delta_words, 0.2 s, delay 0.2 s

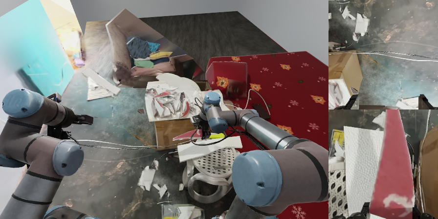R 209 871 570, -3 100 -1, -22 0 98, 61. L -376 565 433, -2 88 47, -100 -2 -2, 88. Camera 974, -2 75 66, 100 2 0

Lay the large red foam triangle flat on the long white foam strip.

R right 4 down 34 near 49 ccw 1 tipright 1 close 40
